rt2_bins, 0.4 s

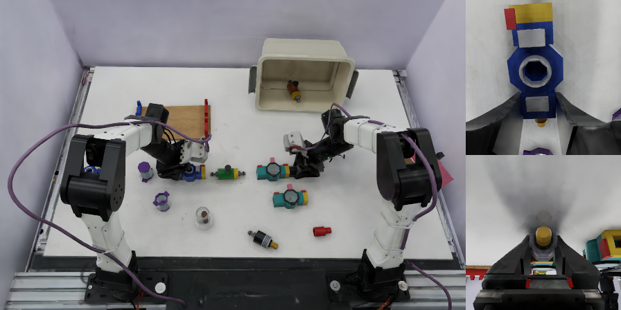R 335 -157 20, -5 71 -71, -100 -7 0, 32. L 329 198 23, 1 -50 -87, -100 -3 0, 30. Camera -184 49 954, 52 -1 -85, -1 -100 1

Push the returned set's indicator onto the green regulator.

0 127 137 128 129 129 127 255 128 129 128 128 128 128 254
